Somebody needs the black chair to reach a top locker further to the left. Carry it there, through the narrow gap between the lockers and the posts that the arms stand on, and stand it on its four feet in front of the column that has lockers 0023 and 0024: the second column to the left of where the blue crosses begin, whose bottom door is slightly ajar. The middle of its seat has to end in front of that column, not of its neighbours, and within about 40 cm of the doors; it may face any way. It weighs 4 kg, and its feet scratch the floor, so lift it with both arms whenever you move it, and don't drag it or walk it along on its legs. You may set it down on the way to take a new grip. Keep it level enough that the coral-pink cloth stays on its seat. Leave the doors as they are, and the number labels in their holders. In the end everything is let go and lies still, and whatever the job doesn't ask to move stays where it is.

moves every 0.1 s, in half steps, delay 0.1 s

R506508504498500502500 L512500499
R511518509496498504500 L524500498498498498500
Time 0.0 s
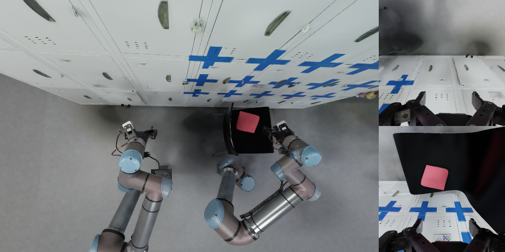C583 R637726271500587549400500500088 L456725270499587550400498501087

R517526513494498506500 L536500497496498498500
R521532514493496509500 L542500497494498496500
R523536516493496509500 L546500496494498496500
R523536516493496509500 L548500496494498496500
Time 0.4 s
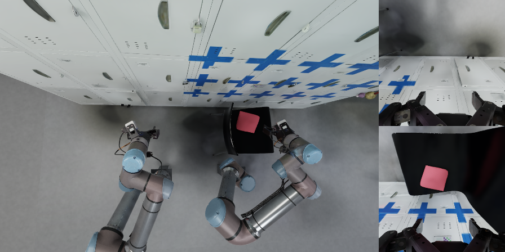C583 R639729272497588547400497499088 L461725269500587548400500500087

R525536516493496509500 L550500496494496496500
R523536516493496509500 L546500496494496498500
R523536516493496509500 L546500496494496498500
R523536516493496509500 L546500496494498498500
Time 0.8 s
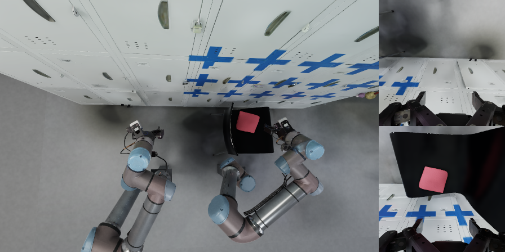C583 R642733274493589545400493498088 L467725269500589546400501499087

R523536516493496509500 L548500496496498498500
R523536516493496509500 L550500496496498496500
R525536516493496509500 L550500496496498496500
R525536516493496509500 L550500496494498496500
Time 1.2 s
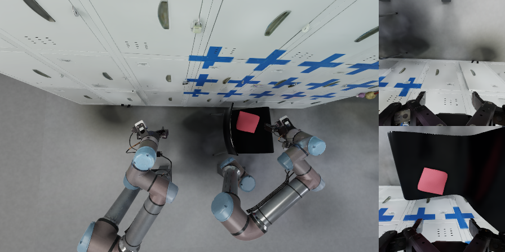C583 R644738276489590542401490497088 L472725268501590544400502498087

R525536516493496509500 L550500496494496496500
R523534514493496509500 L548500496494496498500
R523534514493496509500 L548500494494496498500
R523534514493496509500 L548500494494498498500
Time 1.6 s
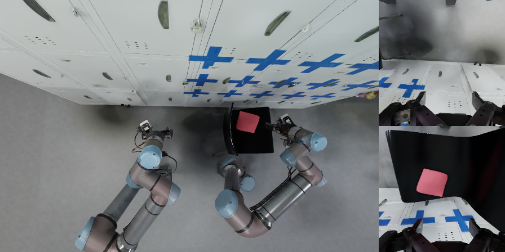C583 R647742278485591539401486495088 L478725268501591542400503497087

R525534516493496509500 L548500494494498496500
R525534516493496509500 L548500494494498496500
R525534516493496509500 L550500494494498496500
R525534516493496509500 L550500494494498496500
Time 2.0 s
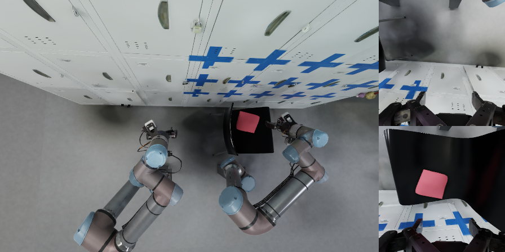C583 R650746280481592536402482494088 L484725267502592540400504496087

R525534516491496509500 L550500494494498496500
R523532516493496509500 L548500494494498496500
R523534516493496509500 L548500494494496496500
R525534514493496509500 L548500492494496496500
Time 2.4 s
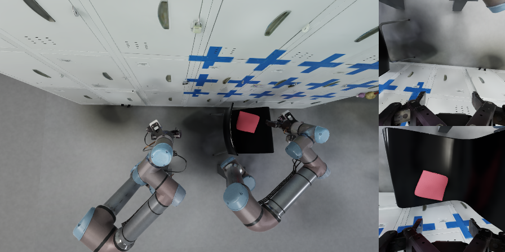C583 R653750282477592532403478493088 L490725266503593537400506495087

R525534514493496509500 L550500492494496498500
R525534514493496509500 L550500492494498498500
R525534516493496509500 L552500492494498498500
R525536516493496509500 L550500492496498496500
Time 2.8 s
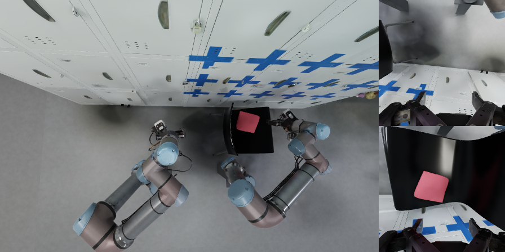C583 R656755284474592529404475493088 L495725265503594535400506493087

R525536516493496509500 L552500492494498496500
R525534514493496509500 L548498492496498496500
R525534514493496509500 L548498492494498496500
R525534514493496509500 L548498492494496496500
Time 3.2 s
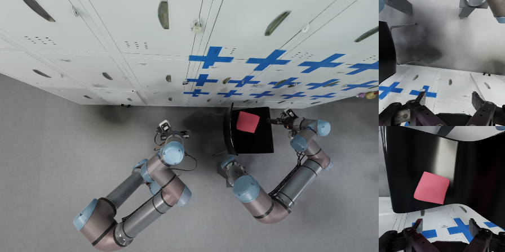C583 R659759285470592526405471492088 L501725264505594533401508492087

R525534514493496509500 L550500492494496496500
R525536514493496509500 L549500490494496496500
R525536514493496509500 L549500490494498496500
R527536514493496509500 L549500490494498496500
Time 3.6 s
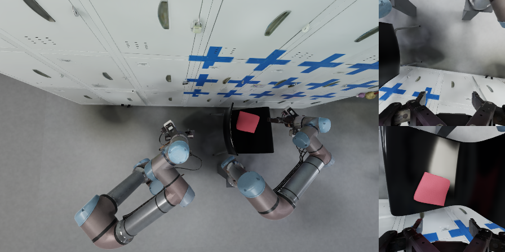C583 R662763287466591522406467491088 L507725263506595531401509491087

R527536514491496509500 L551498490494498496500
R525534514492496507500 L547498490494498498500
R525534514492496507500 L547498490494498498500
R525534514493496509500 L547498490494498498500
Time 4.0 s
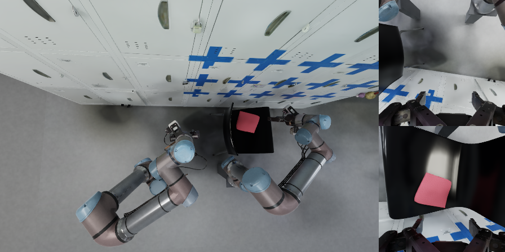C583 R665767289463591519407464491088 L513725262506596529401510490087

R525534514493496509500 L549498490494496496500
R525536514493494509500 L549500490494496496500
R525536512493496509500 L549500490494496496500
R527536512493496509500 L549500488494498496500
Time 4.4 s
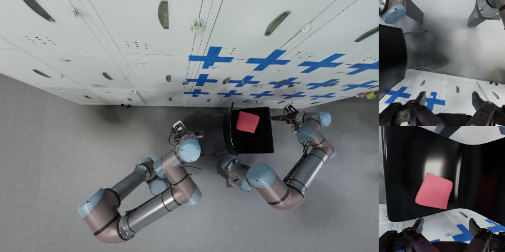C583 R667772291459590515409460490088 L518725261507596526401511488087

R527536512493496509500 L549498488494498496500
R525534512493496509500 L547498488496498496500
R525534512493496509500 L547498488496498496500
R525534514493496509500 L547498488496498498500
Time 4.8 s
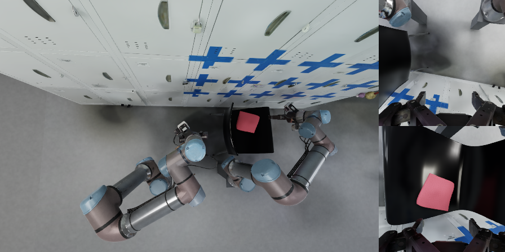C583 R670776292456589512410457490088 L524725260508597524402512487087

R525536514493496509500 L549498488494498496500
R527536514493496509500 L549498488494498496500
R527536514491496509500 L549498488494496496500
R527536512491496509500 L549498488494496496500
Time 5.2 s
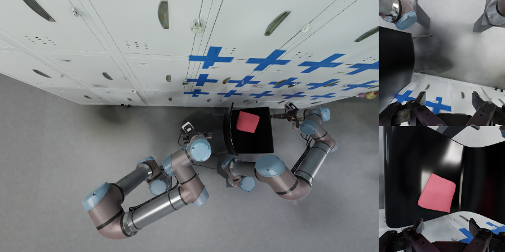C583 R673780294452587508412453490088 L530725258509597522402513486087

R527536512491496509500 L549498488494496496500
R525536512493496509500 L547498488494498498500
R525536512493496509500 L547498486494498498500
R525536512493496509500 L547498486494498498500
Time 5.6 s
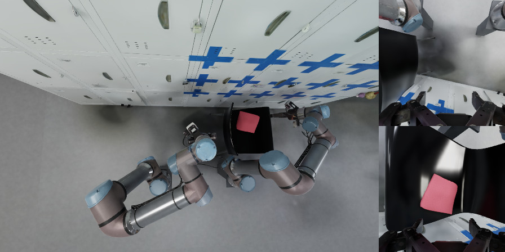C583 R676784295449586504414449491088 L535725257510597520402513484087

R525536512493496509500 L549498486494498496500
R527536512493496509500 L549498486494498496500
R527536512493494509500 L549498484494498496500
R527536512493494509500 L549498486494496496500
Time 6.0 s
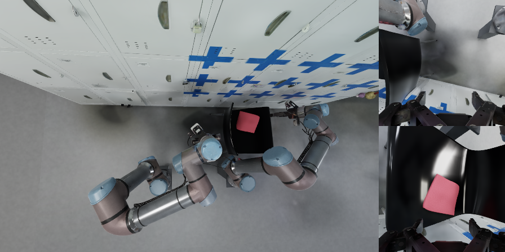C583 R679789297446584501416446491088 L541725255511598517402514483087

R527536512493496509500 L549496484494496496500
R525536512493496509500 L547496486494496496500
R525536512493496509500 L547496486494498496500
R525536512493496509500 L547496486496498496500
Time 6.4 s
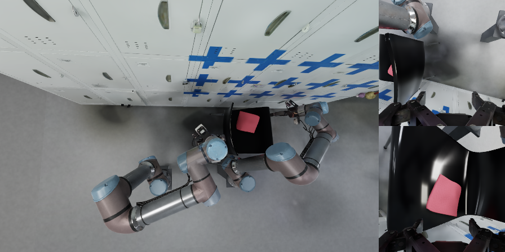C583 R682793298443582497418443491088 L547724254512598515403515482087

R525536512493496509500 L549498484496498496500
R527536512493496509500 L549498484496498496500
R527536512493496509500 L549498484494498496500
R527538512493496509500 L549496484494498496500
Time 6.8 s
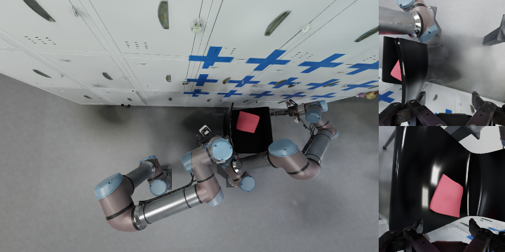C583 R685797300440580494421440491088 L552724252513598513403516481087

R527538510493496509500 L549496484494496496500
R525536510493496509500 L547496484494496496500
R525536510493496509500 L547496484494496496500
R525536510493496509500 L547496482494498496500
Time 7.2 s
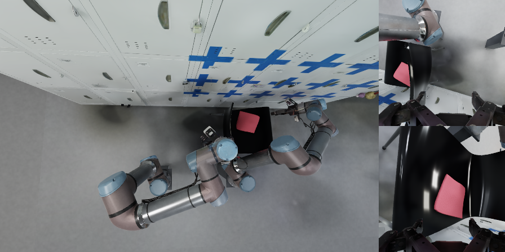C583 R688801301437577491423437492088 L558724250514598511404516479087

R527536510493496509500 L549496482494498496500
R527536510493496509500 L549496482494498496500
R527536510493496509500 L549496482494498496500
R527538510493496509500 L549496482494498496500
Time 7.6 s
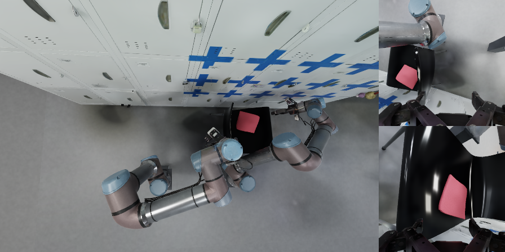C583 R691806302435575487425434493088 L563723248516598508404517478087

R527538510493496509500 L549498482494498498500
R525536510493496509500 L547498482494498498500
R525534510492496507500 L543498483496498498500
R523532508492496507500 L539498483496498498500
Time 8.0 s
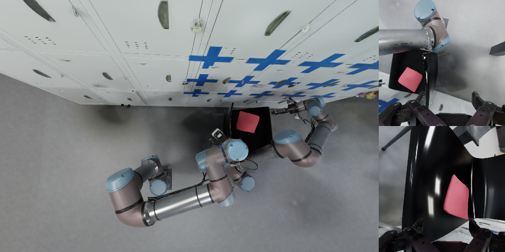C583 R694810303432572484428431494088 L569723246516598506404517476087

R521530508494496506500 L537496485496498496500
R519526507494496506500 L533496485
R517524507494496506500 L531496488496498496500
R515522507494498504500 L527498488
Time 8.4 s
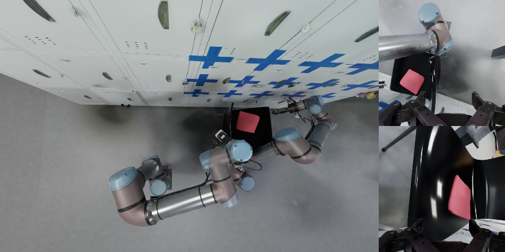C583 R696813304431570481430429494088 L573723244518598505405518475087

R514520505496498504500 L525498490
R512518505 L523498490498498498500
R510516505496498504500 L521498492
R510514503 L519498492
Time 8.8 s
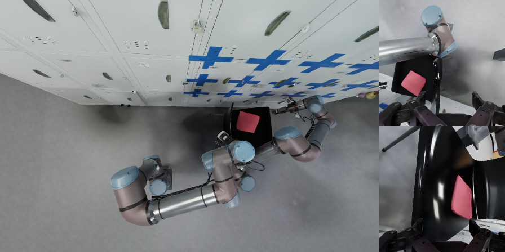C583 R698815305430568480431428495088 L575723243518598504405519475087

R510514503 L517498493498498498500
R508512503 L515498493
R508512503498498502500 L515498493
R506510502 L514498495
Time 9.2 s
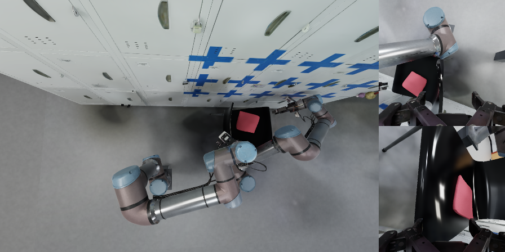C583 R699817305429567479432427495088 L577722242519598503405519474087

R506510502 L512498495
R506508502498498502500 L512498495498500500500
R506508502 L510498497
R506508502 L510498497
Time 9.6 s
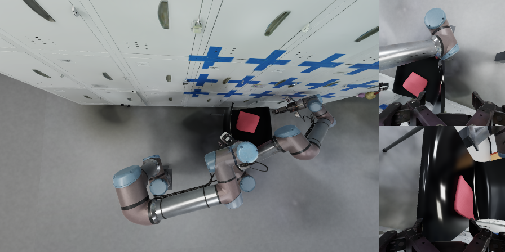C583 R700818306429567478432426495088 L579722241519598503405519474087

R504508502498500502500 L510500497
R504508502 L510500495498498500500
R504508502 L510500495
R504508502498500502500 L508500495
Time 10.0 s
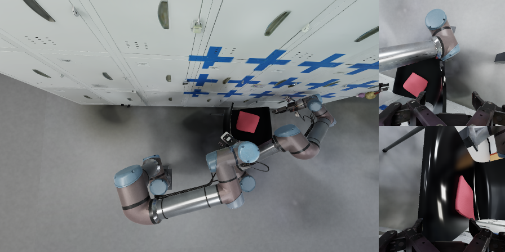C583 R700819306428566477433426496088 L580722241519598502405519473087

R506508502 L508500495
R506506502 L508500495
R506506502498498502500 L508500497
R504504502 L506500498
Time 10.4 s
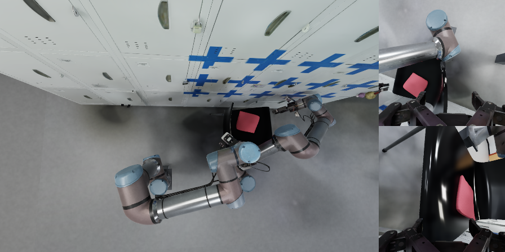C583 R701819306428565477433425496088 L580722240519598502406519473087

R504504500 L506500498
L504500500
hold
hold
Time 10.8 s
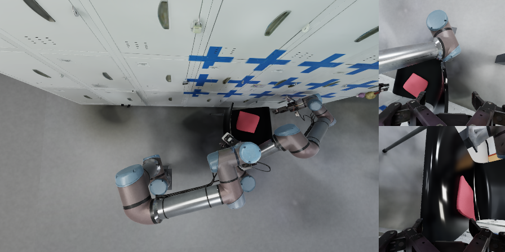C583 R701820306428565476434425496088 L581722240519598502406519473087

hold
hold
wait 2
R500512502 L504510500498500498483
R500524504 L508518501498500498483
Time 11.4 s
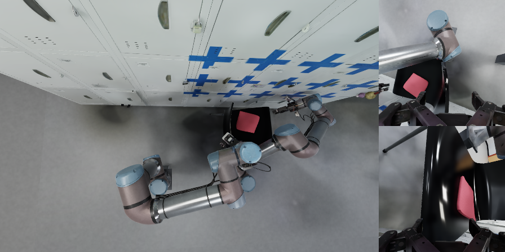C583 R701820306428565476434425496088 L581722240519598502406519473087

R500534506 L514528503498500498483
R502542506 L516536505
R498546504 L514542503500502500478
R494546500 L512546503500502500482
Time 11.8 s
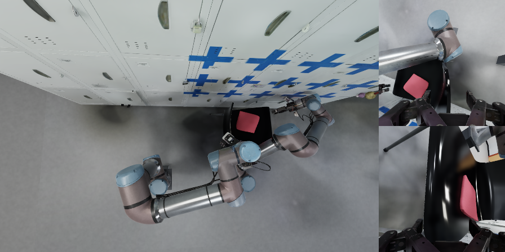C583 R701824307428565476434425496088 L583725241520598501406519473070

R490546499 L508550501500502500482
R488542497 L506546502500500500482
R484538495 L504546500500500500482
R482536495 L504544500500500500487
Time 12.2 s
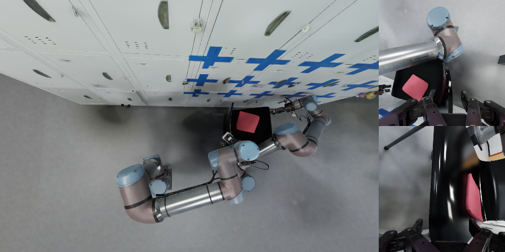C583 R700829307428565476434425496088 L584731241520598501406519473052

R484528495 L502534500500500500487
R486522495500502500490 L502528500500500500481
R488516495500502500490 L502522500500500500492
R490510497500502500479 L502514500500500500487
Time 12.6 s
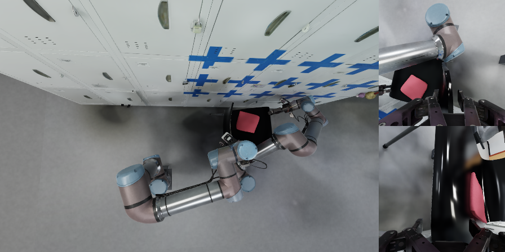C583 R698833306428565476434425496088 L584735241519598501406519473039

R492504497500502500479 L502510500500500500487
R494498498500502500481 L500506500500500500487
R496498500500500500483 L500504500500500500488
R498496500500500500488 L500502500500500500490
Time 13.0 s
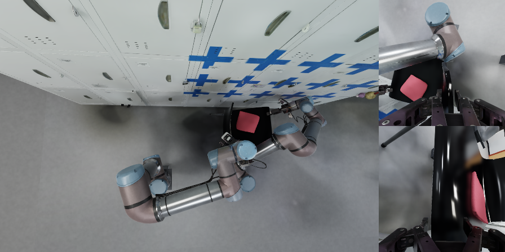C583 R697833305427564476434425497067 L585736241520598501406519473026

R500496502500500498491 L500502500500500500492
R500496500500500498493 L500502500500500500493
R500498500500500498494 L500502500500500500494
R500498500
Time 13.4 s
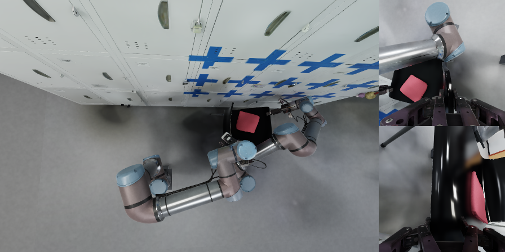C583 R697833306428565476434425497058 L585736241520598501406519473018

hold
hold
hold
hold
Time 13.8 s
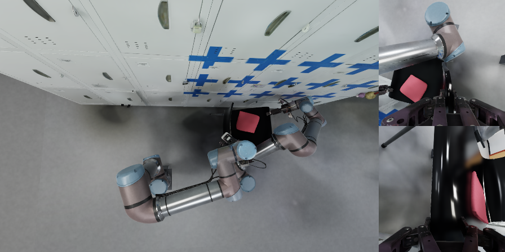C583 R697833306428565476434425497058 L585736241519598501406519473016

hold
hold
hold
hold
R500500500500500502490
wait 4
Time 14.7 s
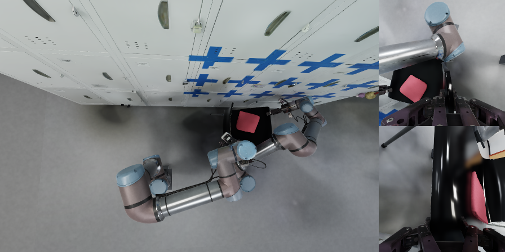C583 R697833306428565476434425496058 L584736241519598501406519473016

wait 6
L502498500502500500494
L500498500502500500494
L500498500502500500491
L500500500
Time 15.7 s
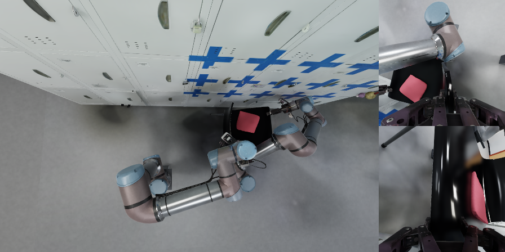C583 R697833306428565476434425496058 L584737241519598501406519473014

L502498500500500500491
L502498500500500500491
L502498500500500500487
L502498500500500500487
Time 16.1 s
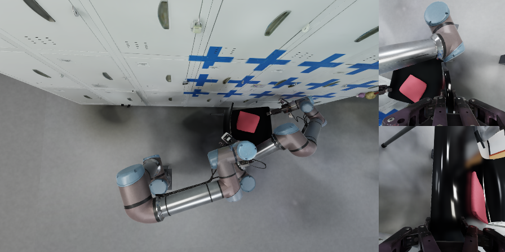C583 R697833306428565476434425496058 L584737241519598501406519473014

L502498500500500500487
L502498500
L502498500
L502498500
L502498500
L502498500
L502498500
R498500500
L502496500
R498498500 L502494502
R498496500 L502494502
R498494500 L502492502
R498494500 L502490502
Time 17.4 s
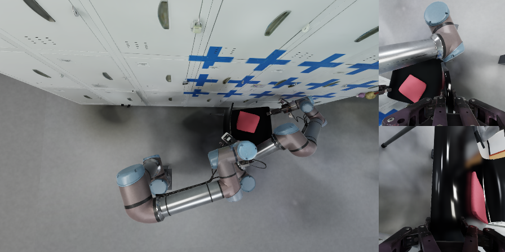C583 R697833306428565476434425496058 L584736241518598501406518473014

R498492500 L502490502
R498492500 L502490502
R498490500 L502488502
R498488500 L502488504
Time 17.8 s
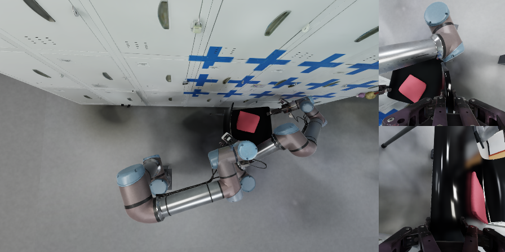C583 R697832305428565476434425496058 L584736241518598501405518473014

R498488500 L502488504
R498486500 L502486504
R498486500 L502484506502502498490
R498484500500502500490 L500484506
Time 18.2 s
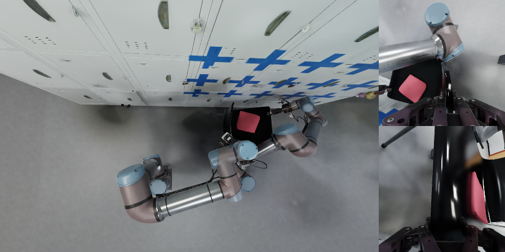C583 R697831305428565476434425496058 L584735241518598501405518473014

R498480500 L501478508
R498474500 L499474510
R498466500500504500490 L499466512500504498490
R498460500 L499460512
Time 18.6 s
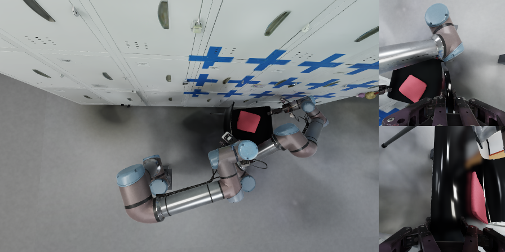C583 R697829306428565476434425497058 L584732242519598501405518473014

R498466500 L499466510
R498474500 L500474506
R498484500 L502484504
R498490500 L502490502
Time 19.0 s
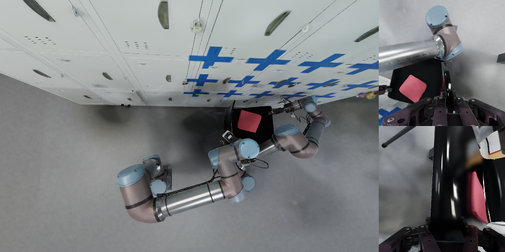C583 R697825306428565477434425497058 L583729243519598501405518474014

R498494500 L504494502
R498496500 L504494502
R498496500 L504496502
R498496500 L504496502
R498496500 L504496502
R498496500 L502496502
R498496500 L502496502
R498496500 L502496502
R498496500 L504496502
R498496500 L504496500
R498496500 L504496500
R488496499 L492498503
R478496498500502502490 L480498506502502500490
R478496498 L480498506
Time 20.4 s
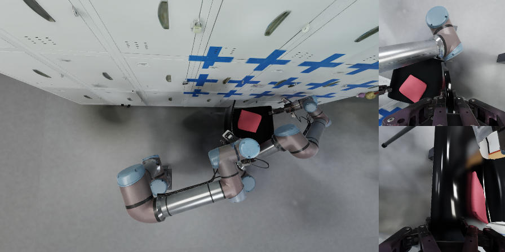C583 R697825305428565477433425497058 L583728243519598500405518475014

R470498496 L470498506
R463498495500504502490 L464498507502502500490
R459498493 L460498507500504498490
R455498494 L454498508
